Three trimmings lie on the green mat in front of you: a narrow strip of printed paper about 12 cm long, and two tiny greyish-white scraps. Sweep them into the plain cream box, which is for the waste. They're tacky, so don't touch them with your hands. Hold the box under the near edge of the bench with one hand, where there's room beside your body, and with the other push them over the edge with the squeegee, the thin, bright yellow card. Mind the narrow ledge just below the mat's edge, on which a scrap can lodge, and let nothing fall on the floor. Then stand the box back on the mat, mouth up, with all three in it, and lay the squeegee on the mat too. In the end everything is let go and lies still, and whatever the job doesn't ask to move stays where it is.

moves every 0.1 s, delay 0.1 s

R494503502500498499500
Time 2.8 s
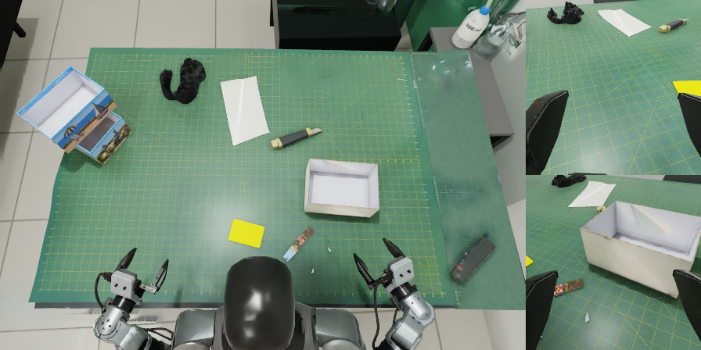C568 R568715286459526587591506541082e560716213 L434716283534525591594500465082e450726219

R488507503499496498500
R472515508498490495500
R459521511498485493500
R445529515497479491500
R437533516497477490500
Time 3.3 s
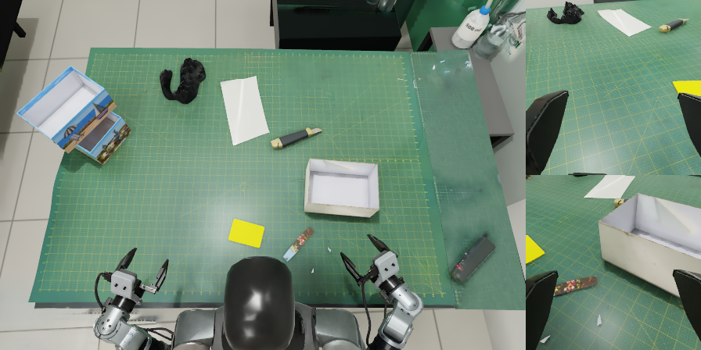C568 R559720289449531581585504552082e560718215 L434716283534525591594500465082e450726219

R432535516496475489500
R430535515495475489500
R429533512494475489500
R428533509492476489500
R429533506491476488500
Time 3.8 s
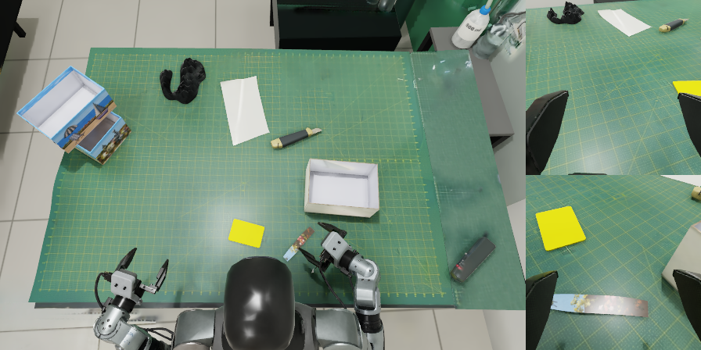C568 R531734297430544556561497579082e562722227 L434716283534525591594500465082e450726219

R428533504490477487500
R435531501490479487500
R442529500490482488500
R459523498493487490500
R472517499495491493500
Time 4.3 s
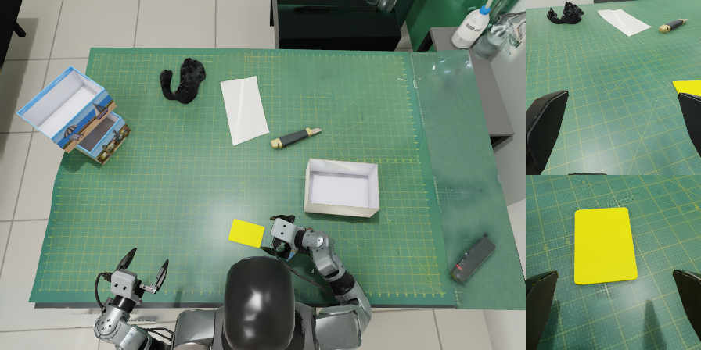C568 R502745301425561527533500594082e559724251 L434716283534525591594500465082e450726219

R487509499498495496500
R493502501500497498500
R497498501
R497496503
R498495503
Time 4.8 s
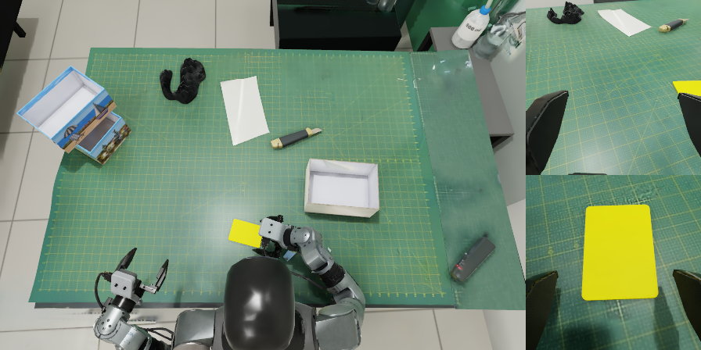C568 R498749300427565520528503596082e556724256 L434716283534525591594500465082e450726219

R498495503
R498497502
R498497501
R499498501
hold
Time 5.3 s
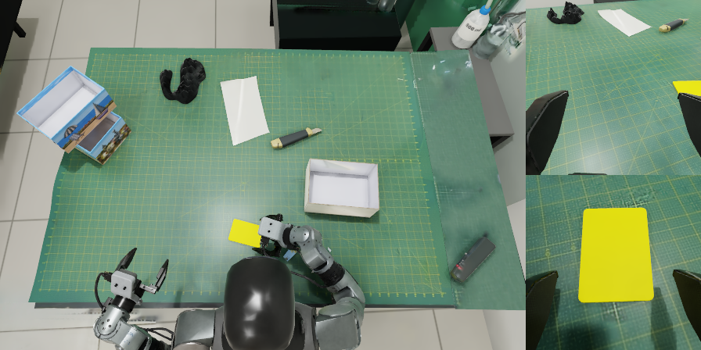C568 R498748301427565520528501596082e556724256 L434716283534525591594500465082e450726219

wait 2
R499504500
R498509501
R498518501
R498524501
R499523500
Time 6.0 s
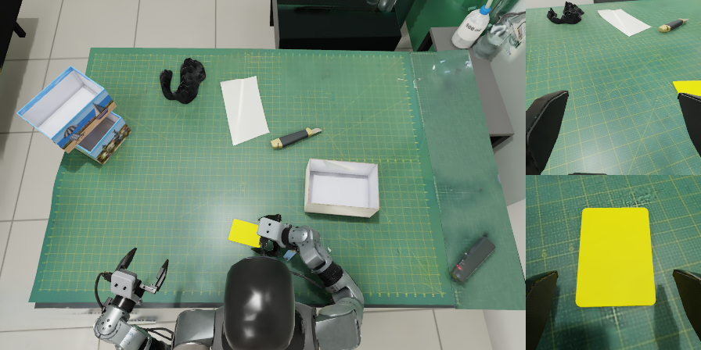C568 R497751302427565520527501596082e555725256 L434716283534525591594500465082e450726219

R500519500
R500513499
R500510499
R502510497498500499467
R503509497497500499467
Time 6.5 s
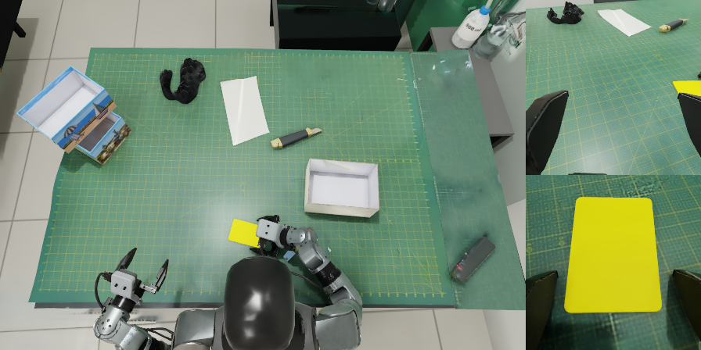C568 R495755302425563520526499597076e554725255 L434716283534525591594500465082e450726219

R505509498497501498480
R506509498497502497484
R506509498497502497484
R506509498497502497484
R506509498497502498490
R506509498497502498490
R506508498497502498490
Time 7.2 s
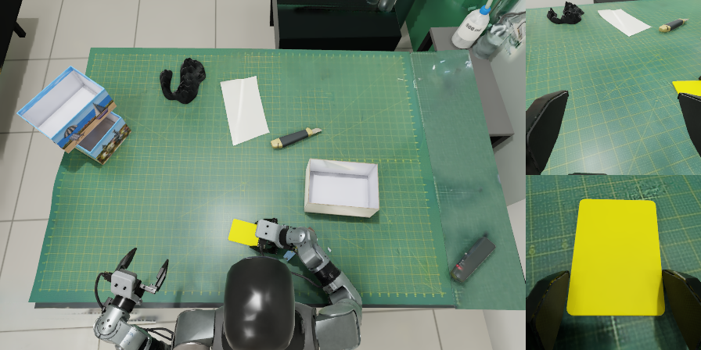C568 R495755302424562520524499597066e554725255 L434716283534525591594500465082e450726219

R506508498497502498490
R506508498497502498490
R506508498497502498490
R506508498497502498490
R506508498497502498490
R505508498497502498490
R506508498497502498490
R506508498497502498490
R506508498497502498490
R506508498497502498490
R506505498497502498490 L503501502498503499500
R505501498497502498490 L507502504497505498500
R506493498500501498490 L515506508493512496488
R506485498503498498490 L522509511490517494488e477485497
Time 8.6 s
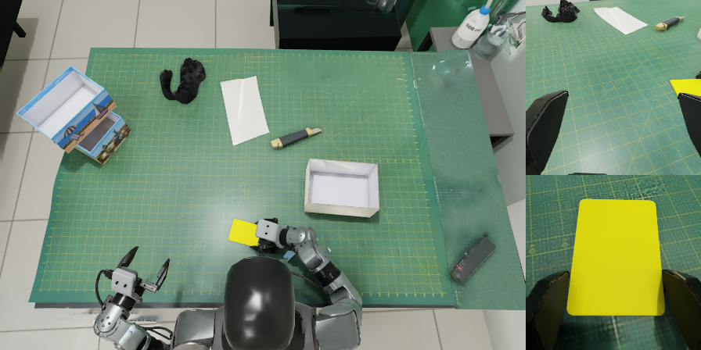C568 R495755302425563520525500597066e555725255 L435717284538527589592499461079e447725220

R508477497510494499490 L529512516486523493480e468480502
R505469496516489501490 L535514518484527490486
R506468495523484501490 L537515519483528489480
R506468494527481502490 L537516517482528489487
R507469493530480502490 L538515515480527490486
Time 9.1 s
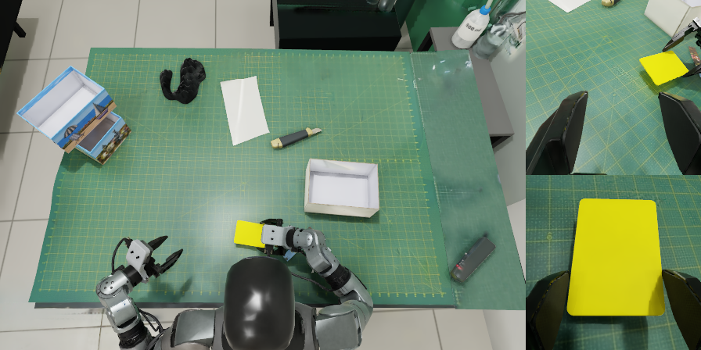C568 R500747300425563522513481597066e561723253 L448721291568539562572481433049e435718226

R507468493530479502490 L539514514479526491492e475477541
R506471494528481502490 L540512513477525493495e479474546
R505474495525484502490 L540511511476524494500
R503480496518488502490 L539509511476522495500
R503485497513492502490 L537511507475521497500
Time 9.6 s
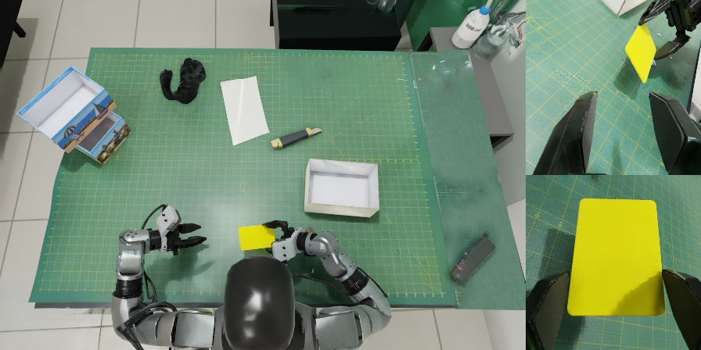C568 R503737297419554523488447584066e569718249 L466725298588544518539454420038e427710247

R502491499507496502490 L534511506475520498500
R502495500503498501490 L531512506477519500500e518485551
R501497502 L526511507480517501500e520485545
R501498502 L522510506482515501500
R501498502 L519506505485512499500
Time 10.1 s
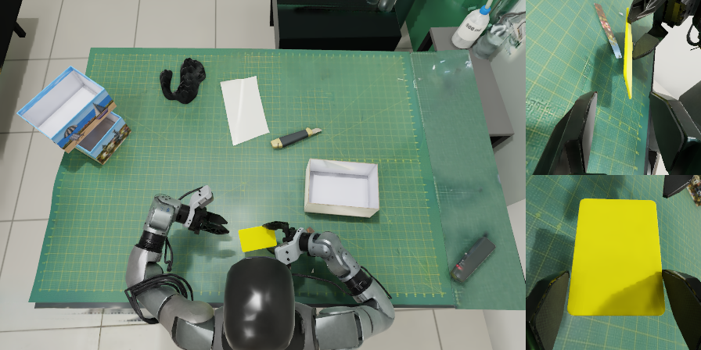C568 R504735296418552523484440578066e570717249 L481728301588542477515431429038e433703270

R501498501 L514504505488509499500
R501498501 L510502503492506499500
L507501503495504499500
L504499502498502498500
L502496504
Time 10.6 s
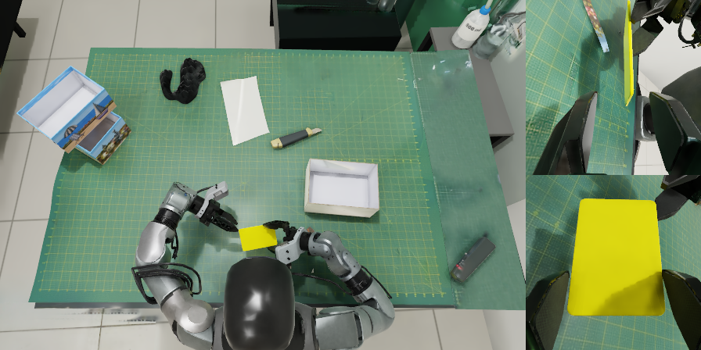C568 R504734297418552524484439578066e570717249 L486730302583538460507421439038e440695280

L501495504
L502492505
L502492506
L502492506503499499500
L501494505
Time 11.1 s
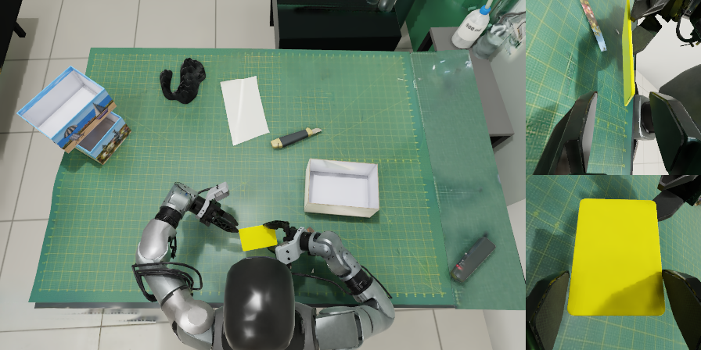C568 R504734297418552523484439578066e570717249 L486730301583537459506420440038e441694281

L501496502
L500498502
hold
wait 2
L506501497
L510503495499500501500
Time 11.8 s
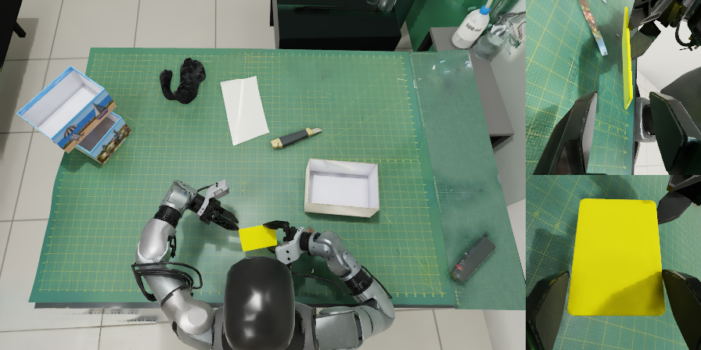C568 R504734297418552523484439578066e570717249 L486729303584538460506421439038e441693281

L519505490499499501488
L524509487498498502488
L522507487498499501490
L518505490
L510502494500499500475
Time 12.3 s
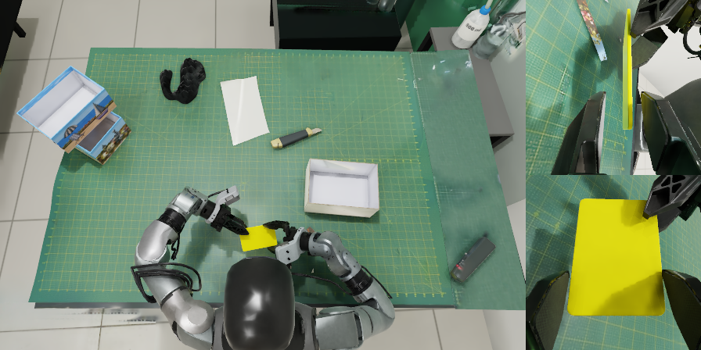C568 R504734297418552523484439578066e570717249 L494732299583540461510421440024e440694280

L505501496500499500477
L502500498500500500490
hold
hold
hold
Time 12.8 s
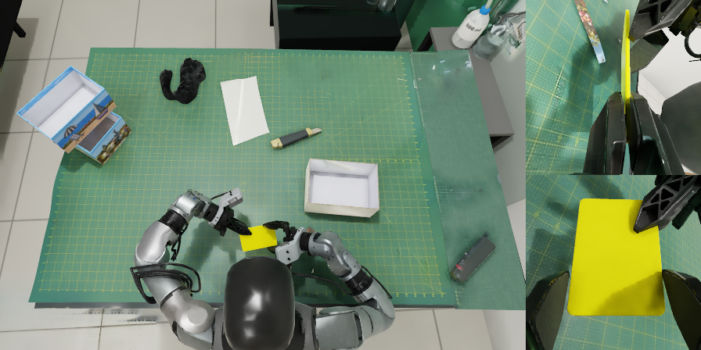C568 R504734297418552523484439578066e570717249 L495732298583540462510421440002e440694280

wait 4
R500500501501501500514
hold
R500499500501500501496
R500500499500499500487 L497500502
R500500500500499500492 L497500501
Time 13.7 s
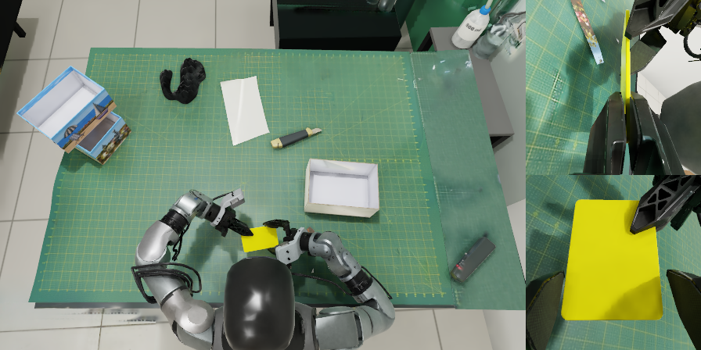C568 R504734297418552524484439578070e570717249 L496732297583539461509421440003e440695280

L498501501
L498501500
L498501500
R501499500500501500514
R502499500500501500514
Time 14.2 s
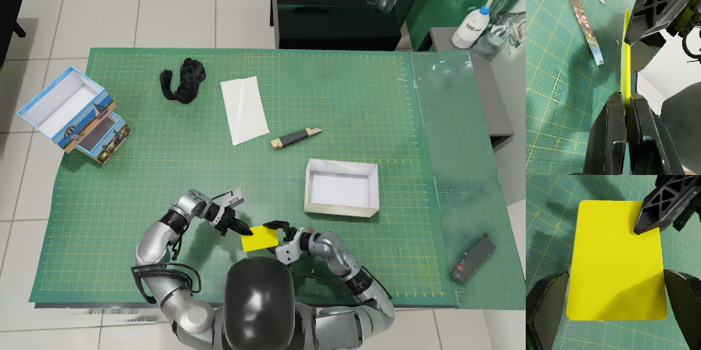C568 R504734297417551523484439578069e570717248 L496732297584539461509421440003e440695280

R507496498500500500510
R512493496
R518488496498502505500
R520485497496504509500 L501500500
R519485501493508516500 L505502498504497499498
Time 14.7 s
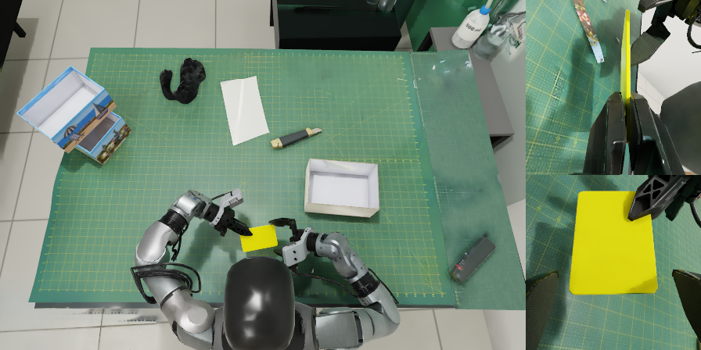C568 R510732296416548525489440580081e572715245 L496732297583540461510421440003e439695279

R518487506491511521500 L509503495507494500498
R515490509489514524500 L519501490512490498498
R513491510489514525500 L526500488517488497498
R512492510489514525500 L532500485520485497498
R513493510489514524500 L535499485522484496498
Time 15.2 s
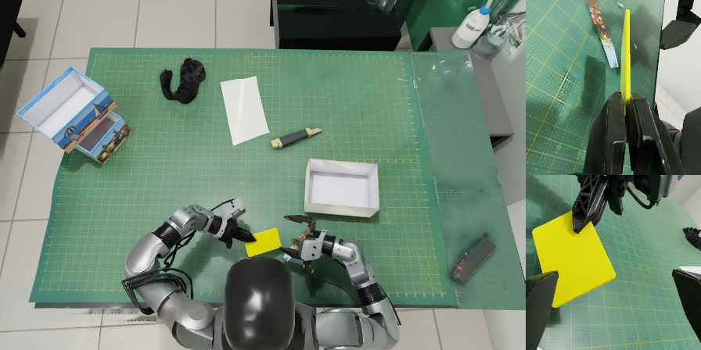C568 R515728299410526536520452585081e571717238 L499737294586546479521431431003e434698273

R513494510489514525500 L537498484517481497498
R513494510488514525500 L536498484513479497498
R513494511486516525500 L535499484502476497498
R514495511485517523500 L534500483494474497498
R513496513482519520500 L531503483487473497498
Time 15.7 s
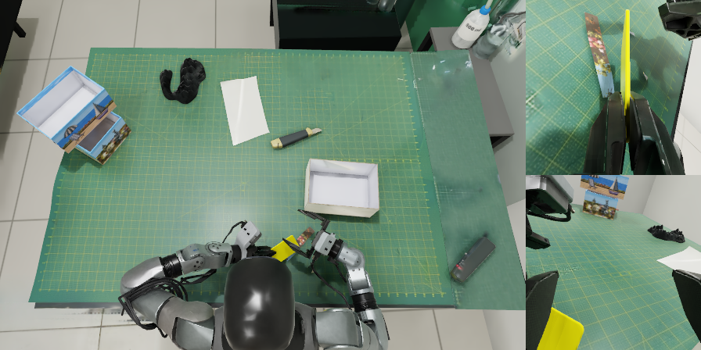C568 R521725304416501555554480582081e566721233 L513740286587546515543442430003e431707264

R511495513481520517500 L528505481484473497498e525547480
R510496514478520514500 L522505483486477498498e526541478
R509497514476521512500 L518503488490481499498
R509498514476521511500 L509500496495488500498
R508500512475521510500 L506500493496494499498
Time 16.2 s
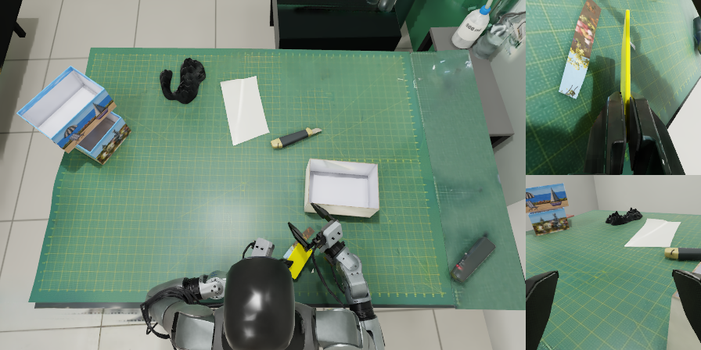C568 R528723311439503580579517559081e564722229 L524743280579550535561431461003e440723257

R507502513476519506500 L502500494
R506503513477518502500 L503498493
R505508513478516494489 L503498494
R504511512478514489489 L503497494
R503514512479511485486 L503498494
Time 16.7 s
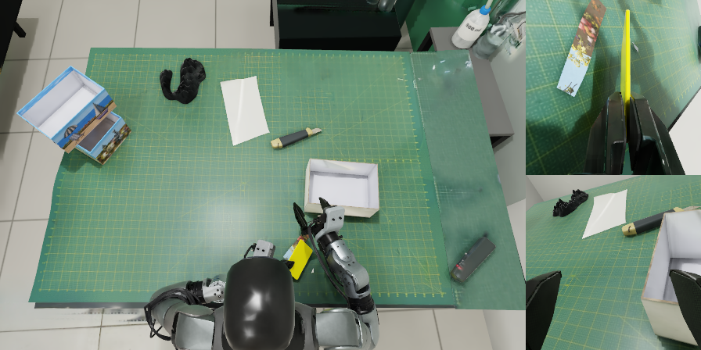C568 R533722320467527590591534523074e562724239 L524743280577551538563430466003e442725255

R504516511479510484492 L502498495
R506520512478511482487 L501499497
R506519512477511482491 L501499498
R504519511478510482488
R503518510479508484492
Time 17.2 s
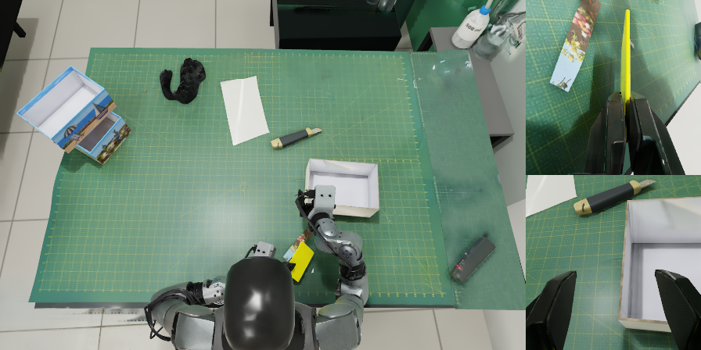C568 R536725328493556582599515498054e558721260 L525743279578550537562429465003e442725255

R502515506484506488493e495485524
R501512504488504491500
R499508501494502495500
R497504500497500498500
R497502499
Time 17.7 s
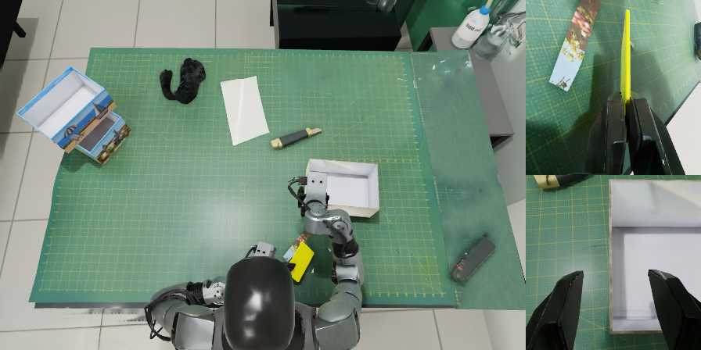C568 R537729330508570570599500489046e556716270 L525743279578550537562429465003e442725255

R497501500
R497500500
R497500500
R498500500
hold
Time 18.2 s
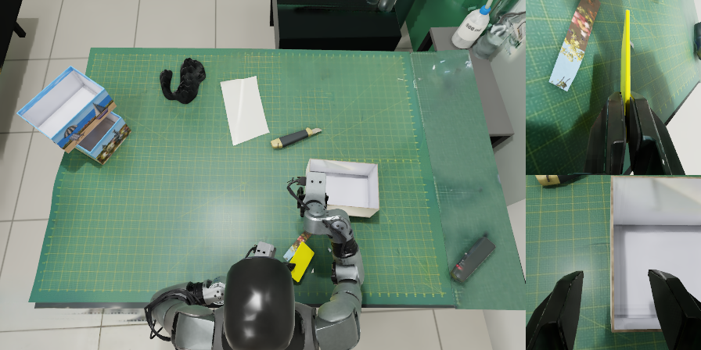C568 R537730330508571570599500489046e556716270 L525743279578550537562429465003e442725255

hold
hold
R500503502 L500503500
R500507503 L499507500
R501516505500500499490 L499513501
R501523507500500499490 L498517501
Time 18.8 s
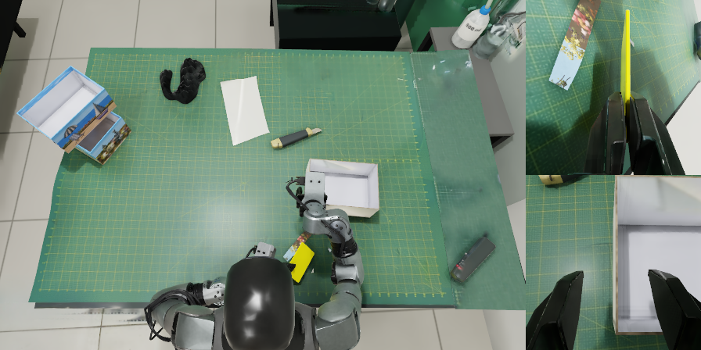C568 R536731331507571570600500490043e555716270 L525744278579550537561429465003e442725254

R502524508500501499488 L498518501
R502522508501501499493 L499516501
R501515505 L499512501
R501509503 L498512500
R501503501500500500470 L496511499499500503498
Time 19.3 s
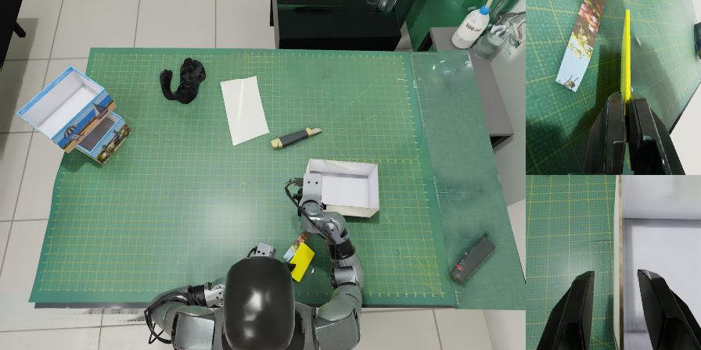C568 R536739333507571570600499490030e555718268 L526747279580547537559427465003e442726253

R501502500500500500470 L496511498499500504498
R501501500500500500484 L496510498499500504498
L496510498498500504498
L495510498498500504498
L495510498498500504498
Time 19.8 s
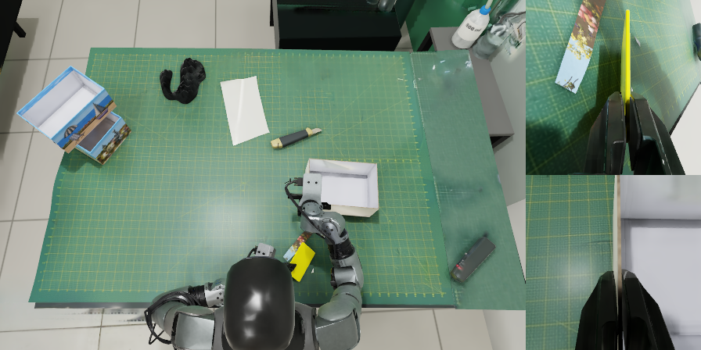C568 R536740334507571570600500490002e555718268 L526748279580546538558427464003e442726252

L496509499498500504498
L496509499498500504498
L496507499499500503498
L497507499499500503498
L497506499499500503498
L497506499499500503498
L497506499499500503498
L497506499499500503498
L497506499499500503498
L497506499499500503498
L497506499499500503498
L497506499499500503498
L497506499499500503498
R502498498 L497506499499500503498
R503494496500499500499 L497506499499500503498
R508489489500494500499 L497506499499500503498
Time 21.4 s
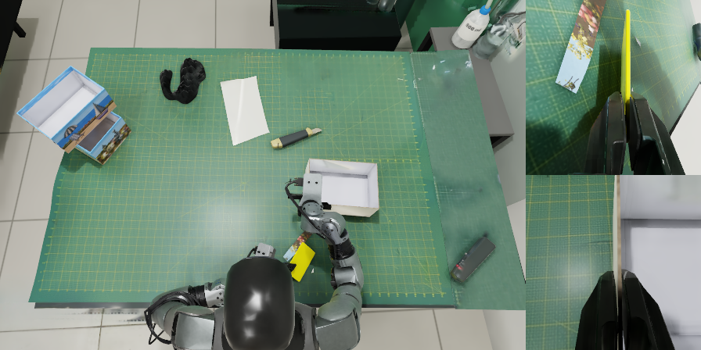C568 R536740333507571570600500490002e556718267 L526748279580546537558427464003e442726252

R512484483501489499499 L497506499499500503498
R516483478502483499499 L497506499499500503498
R515483476504478500499 L497506499499500503498
R516486475504478500499 L497507499499500503498
R515487478505478500499 L497506499499500503498
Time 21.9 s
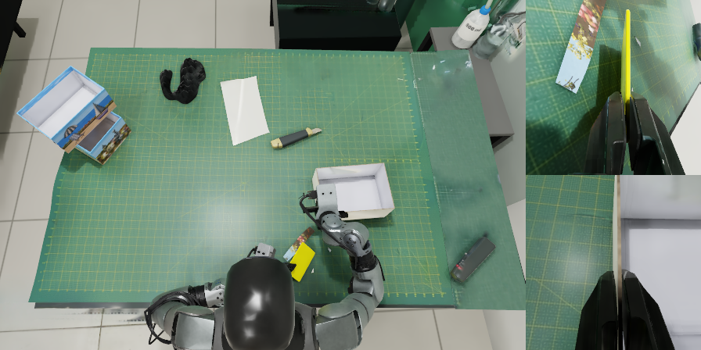C568 R544738323494572569599498510002e567715259 L526748279580546537558427464003e442726252

R515488481506480500499e533474466 L497506499499500503498
R517488483506481499499e530471464 L497507499499500503498
R515486483507481500499 L497507499499500503498
R515485482508480501499 L497507499499500503498
R516484474509482500499 L497507499499500503498
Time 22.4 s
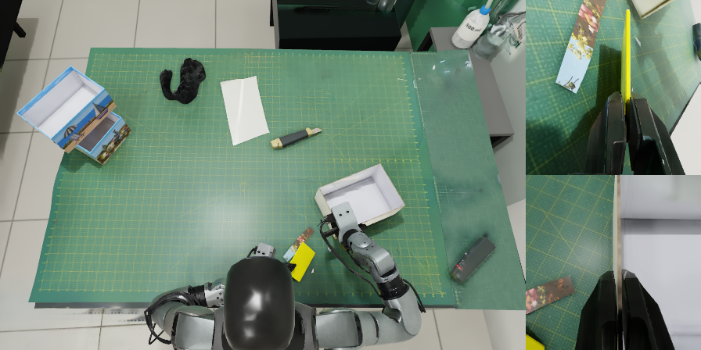C568 R552738309474573563592499539002e580704241 L526748279580546537558427464003e442726252

R513483469510484499499 L497507499499500503498
R506482459510490499499 L497507499499500503498
R502481453510494498499 L497507499499500503498
R498483447508498498499 L497507499499500503498
R497485445508499497499 L497507499499500503498
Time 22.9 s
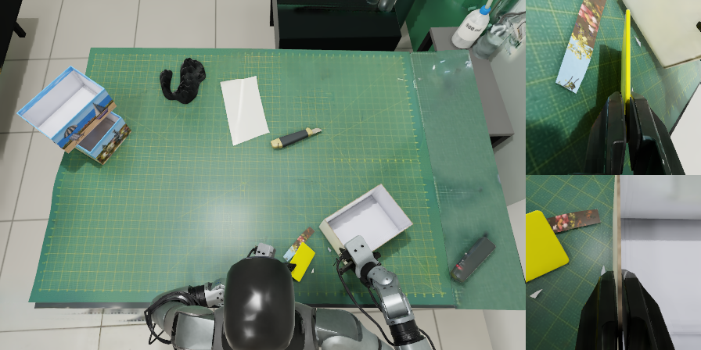C568 R556737287464571561586500551002e576694215 L526748279580546537558427464003e442726252

R497487444507499497499 L497507499499500503498
R497491442506498496499 L497507499499500503498
R495493442505497497499 L497508499499500503498
R493496440503497498499 L497508499499500503498
R495498437502499499499 L502508497499501503498
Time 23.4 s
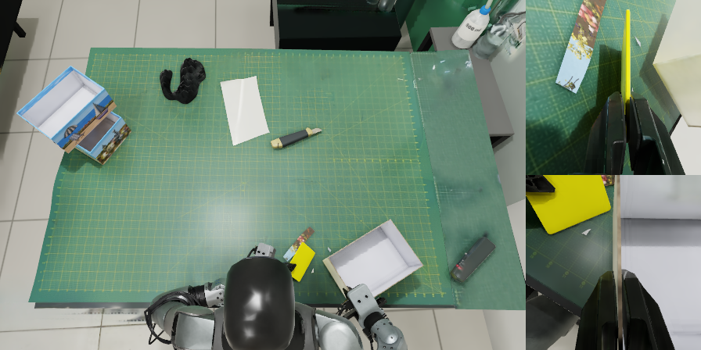C568 R555734260468569565587494549002e551683193 L526748279581546537558427464003e443726253

R496498436501500500499 L507508496499502503498
R504498440501507501499 L517508492499505503498
R511497444500512501499 L524508489499508504498
R525494454500523502499 L529508486499510504498
R534492460499530502499 L531508484499511503498
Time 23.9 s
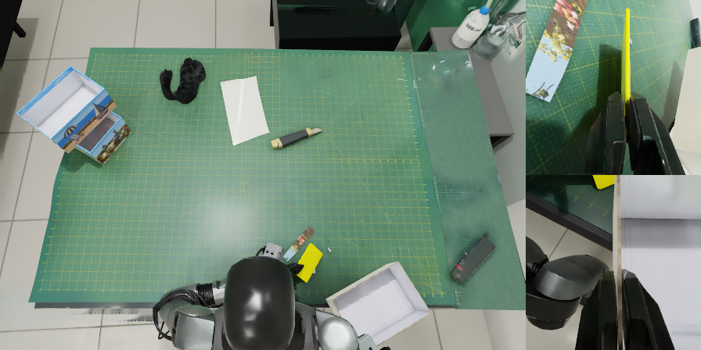C568 R555735234472569567590495542002e534678190 L533748278582546534557427462003e448728255

R539495466498534502499 L532509483499511503498
R539499468498534502499 L532509483499511503498
R530516475497528501499 L532509483499510503498e530505503
R522530482496522500499 L531509484499510503498e530504502
R508549489494514499499 L527509486500509504498
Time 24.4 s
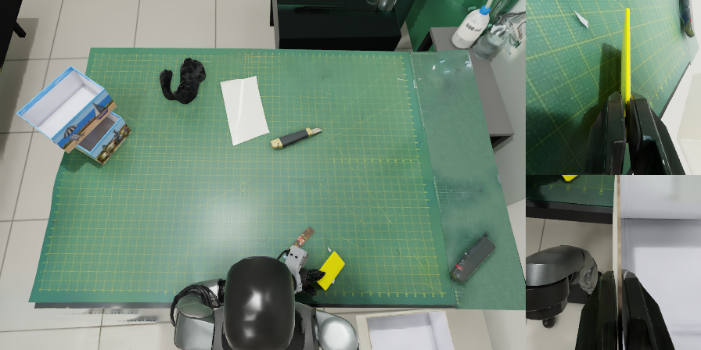C568 R568737223497569572600500504002e533680191 L548748272586546523552427455003e461731258

R499561492492509499499 L522508491501508504498
R495567494492506499499 L512502495501506503498
R493568493491505499499 L505498497501504503498
R490558493492502499499 L494487502501503502498
R486549494494498499499 L488477506
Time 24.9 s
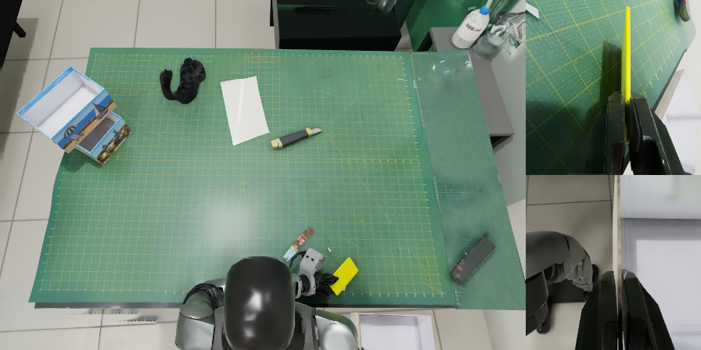C568 R567765225503573568600500495002e535697193 L555748270586548516550429450003e468730260

R480529499497492499499 L479474515505503501498
R475515503499487500499e498511506 L476471522508504498498
R472502508502482500499 L472474528513508496498
R471499511504480501499 L470477530516511495498
R475496509504482500499 L470479531517512494498e467481511
